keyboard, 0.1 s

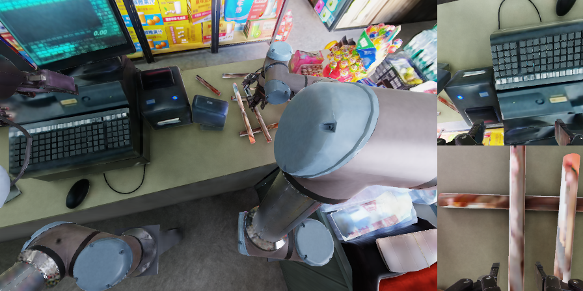R 215 707 497, 0 100 0, -96 0 -29, 46. L -355 339 270, -3 88 48, -100 1 -8, 87. Camera 761, 4 92 39, 100 -4 0

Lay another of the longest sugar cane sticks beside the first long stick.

R> x1
